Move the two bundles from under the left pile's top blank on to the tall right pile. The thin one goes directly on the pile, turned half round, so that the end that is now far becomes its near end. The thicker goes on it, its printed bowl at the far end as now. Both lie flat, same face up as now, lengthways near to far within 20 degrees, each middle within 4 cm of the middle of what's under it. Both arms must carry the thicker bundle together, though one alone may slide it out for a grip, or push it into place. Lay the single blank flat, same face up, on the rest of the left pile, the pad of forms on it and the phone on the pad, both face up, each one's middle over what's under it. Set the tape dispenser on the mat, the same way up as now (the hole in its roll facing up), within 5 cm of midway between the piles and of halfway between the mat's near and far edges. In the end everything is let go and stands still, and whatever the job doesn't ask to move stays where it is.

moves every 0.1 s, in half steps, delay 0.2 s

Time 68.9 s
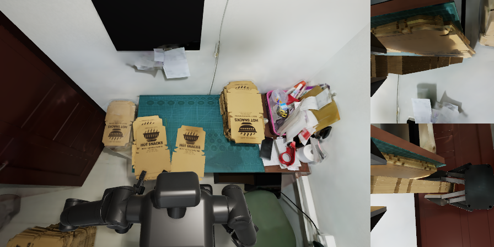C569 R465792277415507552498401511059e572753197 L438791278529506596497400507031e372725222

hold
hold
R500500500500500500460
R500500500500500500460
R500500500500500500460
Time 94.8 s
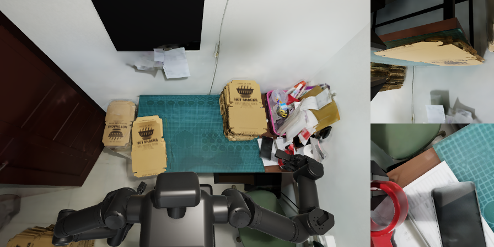C569 R658795284501600502545498589013e621708213 L437794261538513591503401512040e372719211

R437488491500482500490
R432488494500482500490
R434490494500484500490
R431492498500486500490
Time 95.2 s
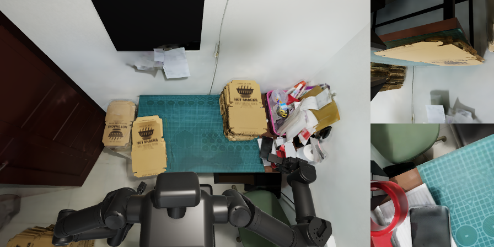C569 R647793282500600502536498593013e619708205 L437794261538513591503401512040e372719211

R434494496500488500490
R432498496500490500490
R430504495500492500490
R429504497500492500490
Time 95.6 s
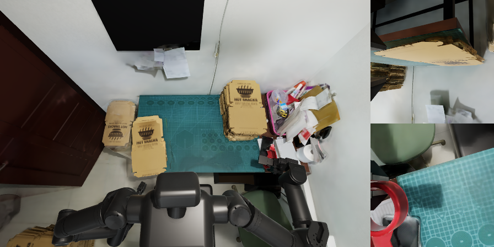C569 R632791282501600502526498596013e617708201 L437794261538513591503401512040e372719211

R429506497500494500490
R427506498500494500490
R429506499
R429506499501494503490
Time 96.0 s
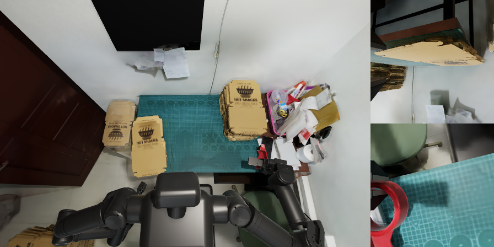C569 R620792281501600502523498597013e616709199 L437794261538513591503401512040e372719211

R426506500501494503490
R430506499
R430504501500494500490
R425506502500494500490
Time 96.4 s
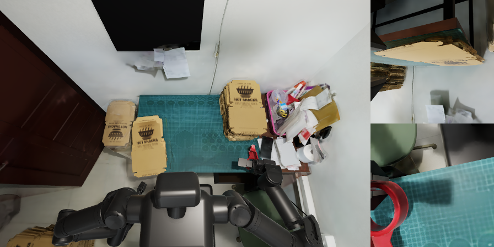C569 R604794281500600502520498598013e617710202 L437794261538513591503401512040e372719211

R427506503500494500490
R428504501500494500490
R426504500502494501490
R426504500501494503490
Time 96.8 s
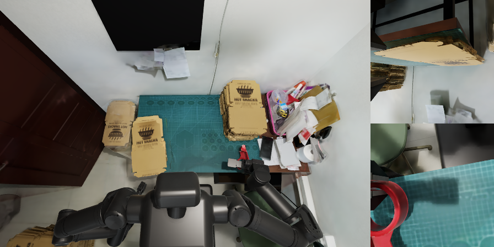C569 R591795281501600501517499598013e619710208 L437794261538513591503401512040e372719211

R427504503499494502490
R425504508500494500490
R433502511502494501490
R433500517502494501490
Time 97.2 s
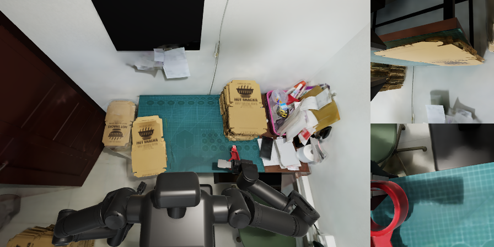C569 R575797281501600501515499599013e621714222 L437794261538513591503401512040e372719211

R427502522502494501490
R433502523503494503490
R436504527
R437504536e452574543
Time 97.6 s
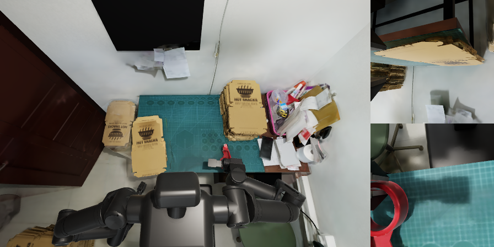C569 R563797284501600502511498599013e617725234 L437794261538513591503401512040e372719211

R443504531e455562538
R448504535499498502490
R446502545
R453500545504498501490
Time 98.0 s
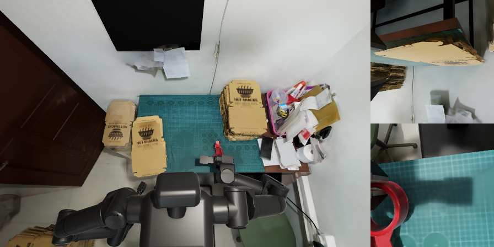C569 R553798289500600501510499599013e610736241 L437794261538513591503401512040e372719211

R455500546
R455500552
R457500553
R460498556e467498571
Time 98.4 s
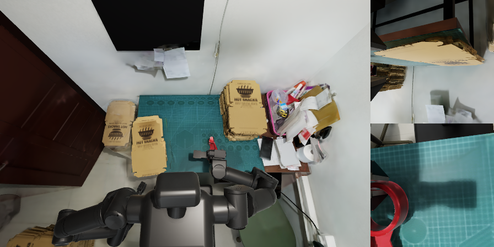C569 R542798299500600501509499600013e601742252 L437794261538513591503401512040e372719211

R460498562e465496571
R463496565
R462496563
R460498562
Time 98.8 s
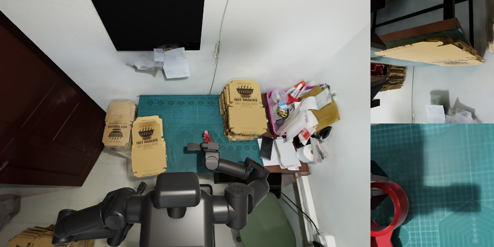C569 R535799311500600502509498600013e593744264 L437794261538513591503401512040e372719211

R462498561
R462496563e459490552
R461496565e458486555
R463494564
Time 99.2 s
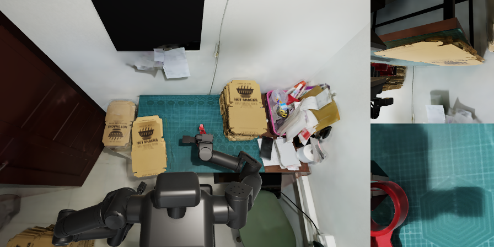C569 R528799321500600501509499600013e586744271 L437794261538513591503401512040e372719211

R478498535
R480500529
R478502533e478486528
R478500535e477482530
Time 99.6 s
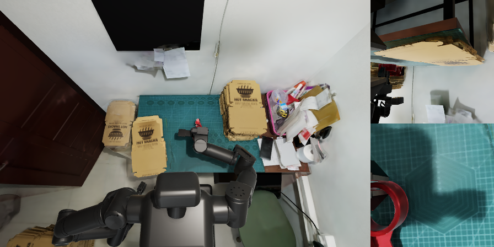C569 R522800331500600501509499600013e578742280 L437794261538513591503401512040e372719211

R483498530
R485500520
R490506511
R496510507
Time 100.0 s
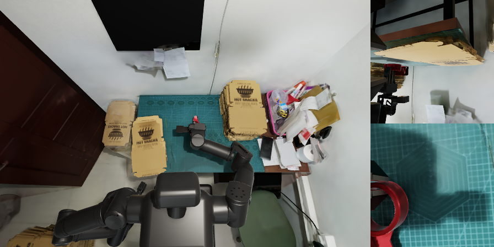C569 R519800336500600502509498600013e575741283 L437794261538513591503401512040e372719211

R495512502e497494508
R496510501e499492508
R498504506
R499508504
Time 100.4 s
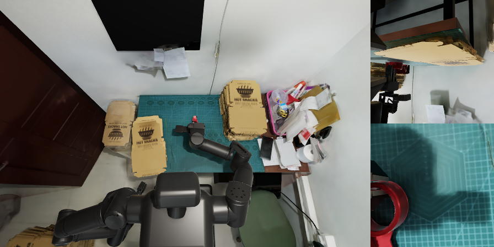C569 R518802337500600501509499600013e574741284 L437794261538513591503401512040e372719211

R496510501
R496506501
R496502501
hold
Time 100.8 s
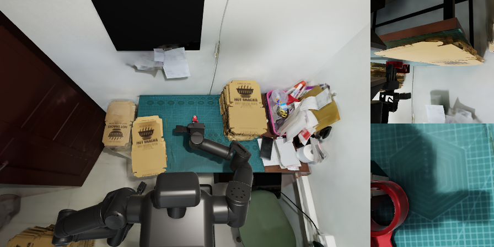C569 R518804338500600502509498600013e574741284 L437794261538513591503401512040e372719211

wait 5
R499500497498498499524
R499500497498498499524
R500500500500500500519
R499498502500500500506
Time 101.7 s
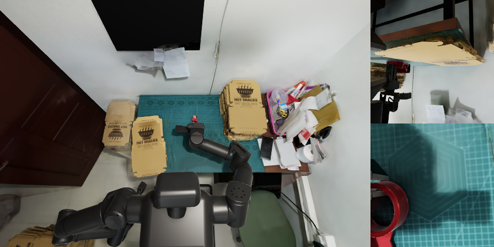C569 R518804338500600501509499600031e573741284 L437794261538513591503401512040e372719211

hold
hold
hold
hold
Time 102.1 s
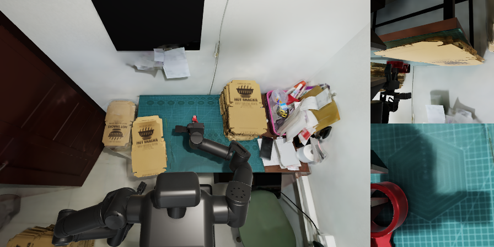C569 R518804338500600502509498600036e573740285 L437794261538513591503401512040e372719211

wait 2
R500472500
R500444500
R509436499507500498500
R518444489510502497500
R534468469513504498500
R546486459520506498500e556482483
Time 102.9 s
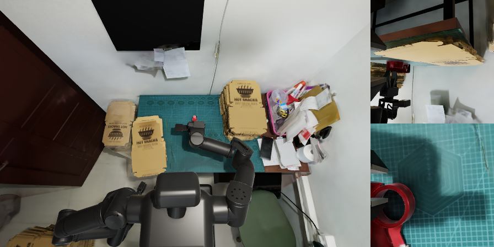C569 R519794337501600503510497600036e577736287 L437794261538513591503401512040e372719211

R546500452516506497500e547496474
R545496454515504494500
R549506445514506496500
R549510443513506498500
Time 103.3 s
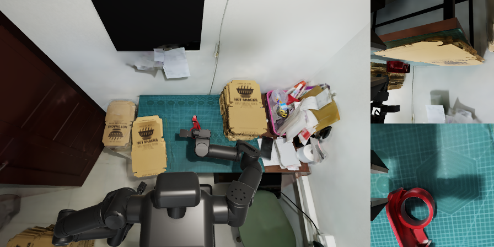C569 R527789330503599516513483598036e586735282 L437794261538513591503401512040e372719211

R550506445514508496500
R552502446516510497500
R550504445512510496500
R552506448510510495500
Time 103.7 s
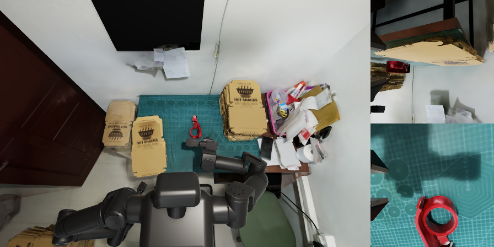C569 R539790319505595531517468593036e595741266 L437794261538513591503401512040e372719211

R557504452510508495500
R554506453508506496500
R558502461509506499505e540484421
R562504460506504500505e544474416
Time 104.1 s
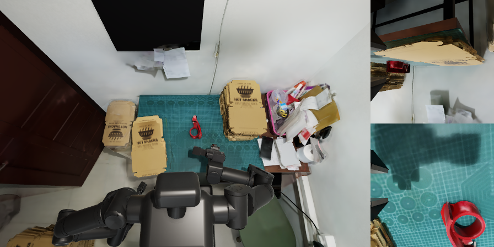C569 R550790311510591539520460589036e603741250 L437794261538513591503401512040e372719211

R560504461506504500500
R560502466504504499506
R564502467503502499505
R562498473505502498500e529450410
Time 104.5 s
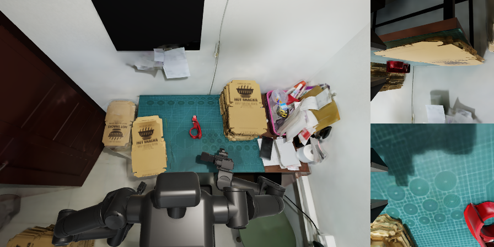C569 R561791305511589543523455587042e610736236 L437794261538513591503401512040e372719211

R566500474503502499507e520450405
R573508472498502499507
R575502477
R575502479501502498507
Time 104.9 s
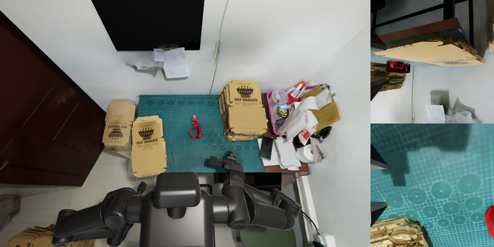C569 R573792300511588545523453585049e616725220 L437794261538513591503401512040e372719211

R577504478501502498506
R580506477
R577506478499504497507
R579504480499502497506
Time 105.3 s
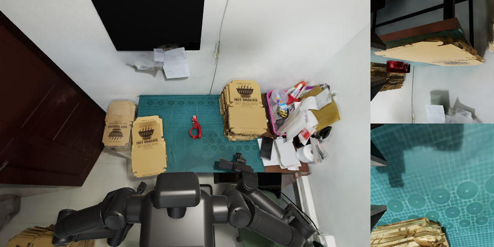C569 R587793297511588546523453585057e616715204 L437794261538513591503401512040e372719211

R576502482
R577504480501502498507e477484456
R577504480501502498507e479488463
R576504482499504497505
